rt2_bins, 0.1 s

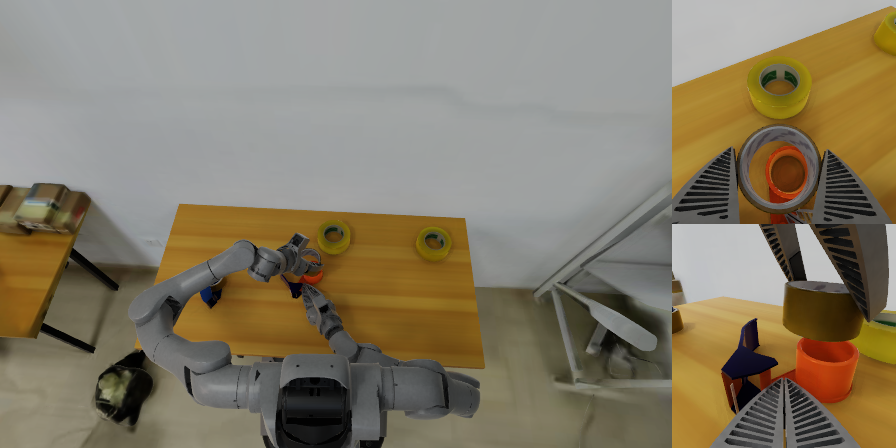R 420 73 18, 81 46 -37, 50 -87 0, 0. L 489 57 113, 45 -31 -84, -56 -83 0, 99. Camera -127 -32 1378, 52 0 -86, 1 -100 1

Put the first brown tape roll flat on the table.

0 129 129 130 129 127 128 255 133 136 127 128 128 128 107
